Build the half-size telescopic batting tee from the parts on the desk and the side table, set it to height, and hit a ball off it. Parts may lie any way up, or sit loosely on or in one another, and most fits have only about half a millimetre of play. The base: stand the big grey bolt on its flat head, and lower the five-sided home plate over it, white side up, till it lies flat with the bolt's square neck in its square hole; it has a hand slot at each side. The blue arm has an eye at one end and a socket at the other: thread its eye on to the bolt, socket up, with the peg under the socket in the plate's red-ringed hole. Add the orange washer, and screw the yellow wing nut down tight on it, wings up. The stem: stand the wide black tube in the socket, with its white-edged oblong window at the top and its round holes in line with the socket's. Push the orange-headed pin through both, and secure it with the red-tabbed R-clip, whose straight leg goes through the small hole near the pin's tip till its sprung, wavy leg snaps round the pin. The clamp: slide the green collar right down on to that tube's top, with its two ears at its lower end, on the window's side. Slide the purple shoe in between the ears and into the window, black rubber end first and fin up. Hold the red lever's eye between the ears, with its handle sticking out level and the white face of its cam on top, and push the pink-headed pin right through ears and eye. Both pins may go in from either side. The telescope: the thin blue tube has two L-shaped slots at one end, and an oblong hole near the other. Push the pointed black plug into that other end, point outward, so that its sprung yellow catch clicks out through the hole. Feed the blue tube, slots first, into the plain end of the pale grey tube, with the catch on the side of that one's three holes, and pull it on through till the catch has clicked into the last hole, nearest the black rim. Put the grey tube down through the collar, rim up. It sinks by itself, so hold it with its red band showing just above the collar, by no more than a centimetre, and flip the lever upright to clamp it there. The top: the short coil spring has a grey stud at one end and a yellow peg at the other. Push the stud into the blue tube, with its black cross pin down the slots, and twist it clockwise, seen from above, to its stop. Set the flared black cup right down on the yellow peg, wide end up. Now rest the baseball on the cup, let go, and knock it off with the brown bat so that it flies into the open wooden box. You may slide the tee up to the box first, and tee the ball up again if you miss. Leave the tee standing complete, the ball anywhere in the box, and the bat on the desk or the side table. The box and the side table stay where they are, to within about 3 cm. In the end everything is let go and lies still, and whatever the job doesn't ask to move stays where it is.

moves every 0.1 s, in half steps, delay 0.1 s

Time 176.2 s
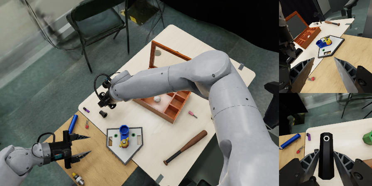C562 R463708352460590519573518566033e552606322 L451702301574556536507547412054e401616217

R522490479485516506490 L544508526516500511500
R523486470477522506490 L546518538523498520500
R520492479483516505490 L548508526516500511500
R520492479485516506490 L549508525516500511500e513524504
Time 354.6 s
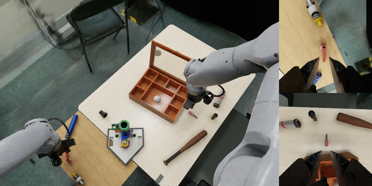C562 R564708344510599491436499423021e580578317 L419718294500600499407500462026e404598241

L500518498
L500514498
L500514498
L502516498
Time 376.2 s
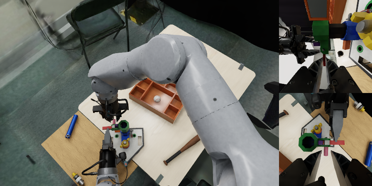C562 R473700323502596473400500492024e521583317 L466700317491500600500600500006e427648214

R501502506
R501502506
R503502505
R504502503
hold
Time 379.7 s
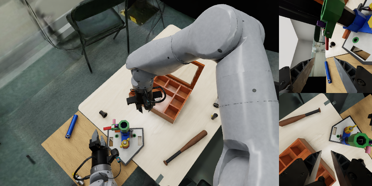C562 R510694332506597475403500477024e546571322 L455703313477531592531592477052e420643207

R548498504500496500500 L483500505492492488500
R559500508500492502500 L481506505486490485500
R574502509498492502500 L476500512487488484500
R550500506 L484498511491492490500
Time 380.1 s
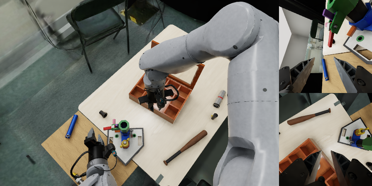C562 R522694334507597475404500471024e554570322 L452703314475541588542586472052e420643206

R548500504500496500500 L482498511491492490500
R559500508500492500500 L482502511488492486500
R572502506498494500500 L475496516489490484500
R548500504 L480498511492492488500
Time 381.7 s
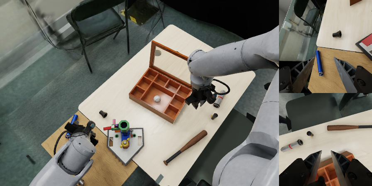C562 R569698338514596478416500446024e583572315 L438706321479575562577552463052e415638214

R550502503500486498500 L482498511490492490500
R560506504502478498500 L484502511487490484500
R571510498500478500500 L475496518487488484500
R541506497500490502500e496492499 L484496513493492491500e487478526
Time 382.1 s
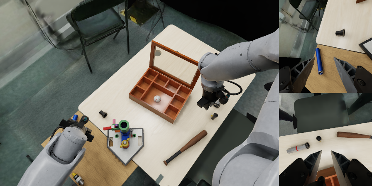C562 R581700338517596480424500435024e583571314 L434706322483583554584541464052e414636218

R533504499500492500500e489492504 L481498515490490486500e484472534
R540502503500484498500 L471504513481488481500
R533502499500490500500 L471496517488490488500
R510500500 L477494518488490486500
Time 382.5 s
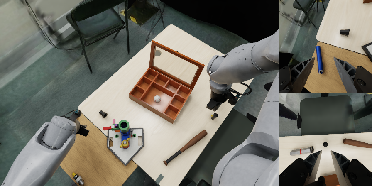C562 R590701338519596481430500429024e583570314 L429707324488589544590528467052e412631224

L480502513483488479500
R497498504 L475496518488488486500e491466539
L481496515490490488500e490464537
L482498513490494490500
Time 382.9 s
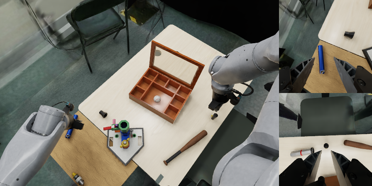C562 R590701338519596481430499429024e584570314 L426707326497594535595514473052e411627230

L482498513491494490500
L486500510491494490500
L491500507495494493500
L491498507495494495500e496472524
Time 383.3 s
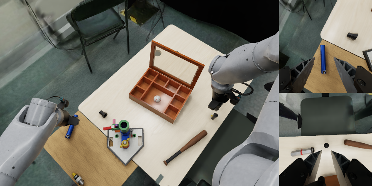C562 R590701338518596481430499429024e584570314 L423707328502596529597506476052e411623236

L493500507491494490500e497464530
L484496509494498497500
L491496507
hold
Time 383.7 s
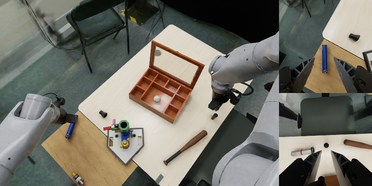C562 R590701338518596481430499429024e584570314 L421707328505597525598500479052e411619240

hold
L504500503
L504500503
hold
hold
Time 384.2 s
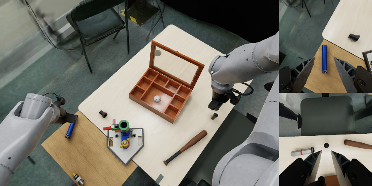C562 R590701338518596481430499429024e584570314 L421708329505597525598500479052e411619240

hold
L501516504500500498487
L503532509500500498487
L501544508498498500491
L505546505
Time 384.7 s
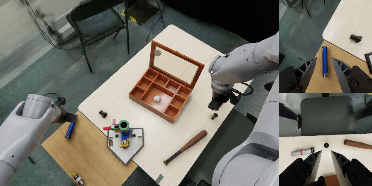C562 R590701338518596481430499429024e584570314 L421711330506596526598500479041e412619242

L506542503e520500526
L504530501e513494520
L493520503
L497516506
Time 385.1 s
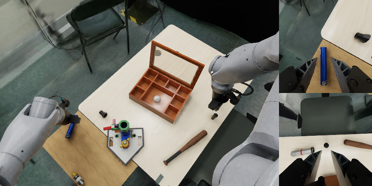C562 R590701338518596481430499429024e584570314 L422718331506597525598499480039e416620246

L501516504
L504518503
L504516499
L504516499
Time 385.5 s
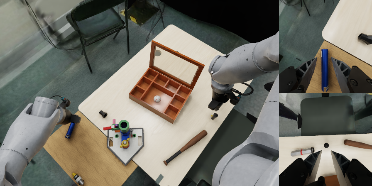C562 R590701338518596481430499429024e584570314 L421721333505597525598500480039e419621249

L502516500
L502516498e510496512
L502510498e505494509
L496502499
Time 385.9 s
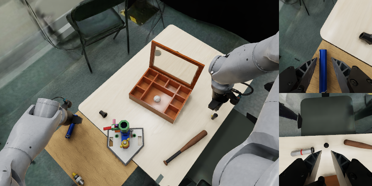C562 R590701338518596481430499429024e584570314 L422724332506597525598499480039e420621250

hold
hold
L498500500500500500460
L498500500500500500460
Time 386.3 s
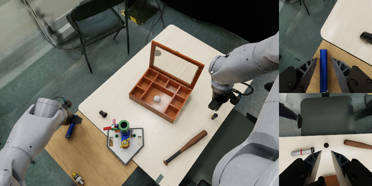C562 R590701338518596481430499429024e584570314 L422724333506597525598499480033e420621250

L498500500500500500474
L498498500500500500481
L498498500500500500481
L500500500500500500481
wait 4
L498490500
L498482500
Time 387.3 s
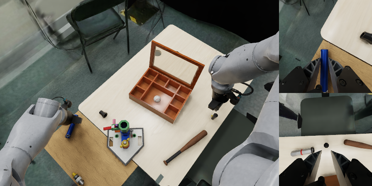C562 R590701338518596481430499429024e584570314 L422723333506597525598499479020e420621250

L496462501
L498450502
L497450504
L497456504
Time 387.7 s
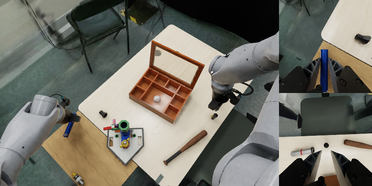C562 R590701338518596481430499429024e584570314 L422717332506597524598499479020e416618248

L498474502e488478500
L498490502e493484503
L494498499
hold
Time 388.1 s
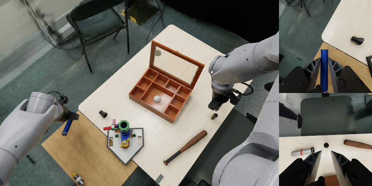C562 R590701338518596481430499429024e584570314 L422713332506597524598499479020e414615248

hold
hold
hold
R500500500500500498530
R500502500500500498530
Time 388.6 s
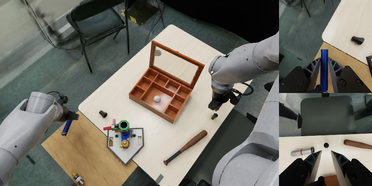C562 R590701338519596481430500429030e584570314 L422712333506597525598499479020e414614248

R500502500500500500518
hold
hold
hold
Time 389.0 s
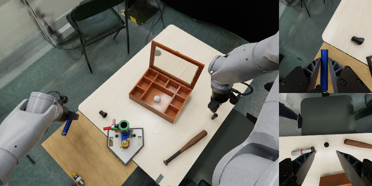C562 R590701339519597482430500429053e584571314 L422712333506597525598499479020e414614248

R503516494500500500486
R505532493500498500486
R508544489500498500492
R508544489
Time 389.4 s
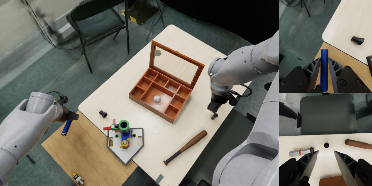C562 R590705338518597482430500428040e584573314 L421712333506597525598499479020e414614248

R508538487
R506526491
R505522493
R505520495
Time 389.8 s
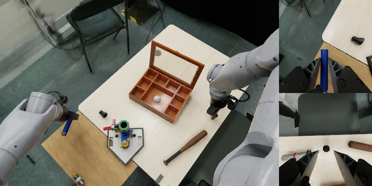C562 R591711337519597482431500428040e583578316 L421712333506597525598499479020e414614248

R505518495
R505516497
R503512496
R503512496
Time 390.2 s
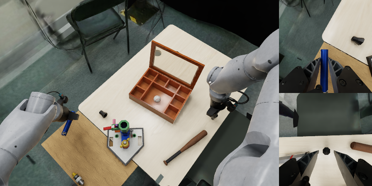C562 R592715336519597482430500428040e583581316 L421712333506597525598499479020e414614248

R502514498
R502512498
R500506498
hold
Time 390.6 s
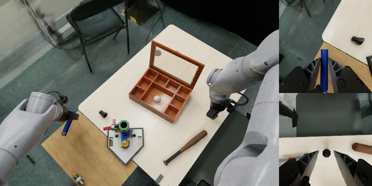C562 R593717336519597482430500428040e582583317 L421712333506597525598499479020e414614248

hold
hold
R500500500500498498460
R500500500500498498460
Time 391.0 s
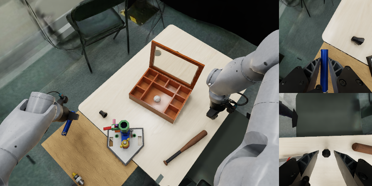C562 R593717336519597482431501428033e582583317 L421712333506597525598499479020e414614248

R498500498498500500474
R500500498498500500481
R500500498500500500481
R500500498500500500481
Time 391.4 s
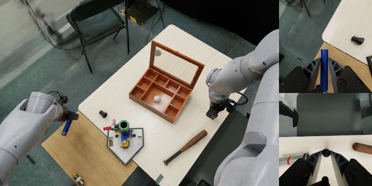C562 R593717336519596482431501428020e582583317 L421712333506597525598499479020e414614248

hold
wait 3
R500490498
R500482498
R500464502
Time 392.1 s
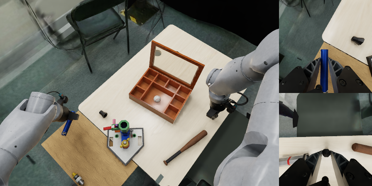C562 R593716335519596482431501428020e582581317 L421712333506597525598499479020e414614248

R497452504
R495452505
R495458505
R497476504
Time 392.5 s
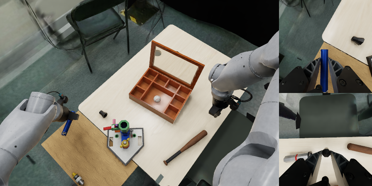C562 R593708335520596482431501428020e584575315 L421712333506597525598499479020e414614248

R497490504
hold
hold
hold
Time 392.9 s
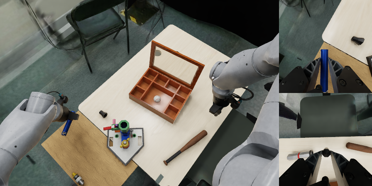C562 R592706336519597482431501428020e585573314 L421712333506597525598499479020e413614247

R483494495497500504490 L509494495504506499490
R463488490497502506490 L516488489509510495490
R443482488497502508490 L520484479513514494490
R431480488496502511490 L522480475517518493490
R435480491496502511490 L522482475515516492490
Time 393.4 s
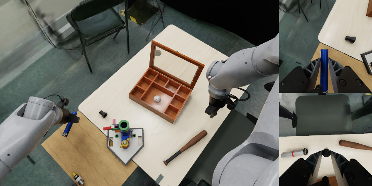C562 R585704333515597479430496429020e585571313 L425709330511594532596498472020e409613242

R435480487496502510490 L523484473514516492490
R431478486496502511490 L527482474515518492490e474482461
R427478486496502511490 L527482472515518492490e475482459
R429478486496502511490 L525478472515518492490
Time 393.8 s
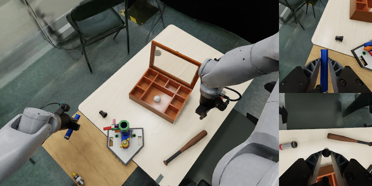C562 R571700330507597476429488431020e584568313 L430706326521589541591497460020e403611233

R429478486496502511490e479480505 L525478472515518492490
R429478486496502511490e477480506 L525480472515518492490
R429478486498502510490 L527480472517518493490
R429478486498502512490 L527480472517518493490
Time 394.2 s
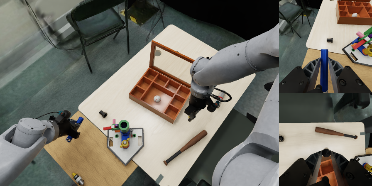C562 R557696326498596472428480433020e581566314 L436701321531582548585499448020e400608225

R429478486496502511490 L527482470515516492490
R430478484494502511490 L527484470514516490490
R430478484496502511490 L527484470514518490490
R432480482496502510490e473486505 L525484470515518492490
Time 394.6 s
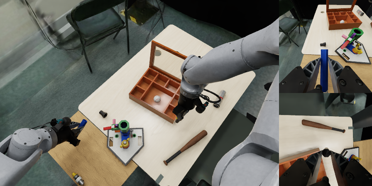C562 R543691323489595470429472436020e579564314 L441696317542574553578501438020e397607218

R432480482496502510490e468486507 L527484470515518492490
R432478484496500511490 L528484468515518492490
R432480484496500511490 L527484470515518492490
R430480484496502511490 L527484470514518492490
